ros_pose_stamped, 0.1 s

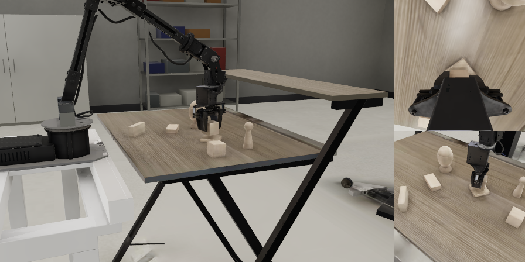R 331 4 39, -1 -1 -100, 95 32 -1, 29. Camera -20 -852 252, 34 91 -24, 94 -35 0
pose: {position: {x: 0.3314, y: 0.0045, z: 0.0390}, orientation: {x: -0.582, y: -0.813, z: 0.006, w: 0.002}}
gripper: {position: 0.0294}

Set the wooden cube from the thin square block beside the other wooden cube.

pose: {position: {x: 0.3271, y: -0.0248, z: 0.0735}, orientation: {x: -0.601, y: -0.799, z: -0.001, w: -0.008}}
gripper: {position: 0.0000}
